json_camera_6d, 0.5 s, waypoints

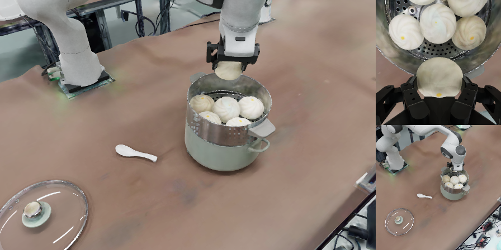R 117 -166 795, 0 40 92, -100 -4 2, 66. Camera 718, 1 -69 -72
{"arm": {"position": [0.117, -0.166, 0.795], "rotation": [-0.045, 0.915, -0.400, -0.999, -0.040, 0.021], "gripper": 0.066}}

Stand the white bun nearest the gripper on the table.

{"arm": {"position": [-0.045, -0.191, 0.835], "rotation": [0.202, 0.900, -0.386, -0.976, 0.150, -0.159], "gripper": 0.030}}
